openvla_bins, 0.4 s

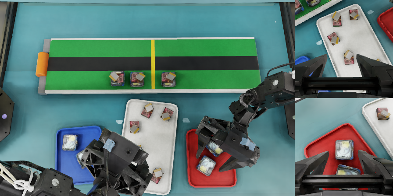R 164 164 639, -39 78 48, -84 -52 16, 56. L -44 125 600, 32 -32 89, 86 49 -13, 60. Camera 685, 0 -28 -96

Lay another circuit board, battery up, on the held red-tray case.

126 128 129 128 127 129 224 131 137 133 126 122 118 237
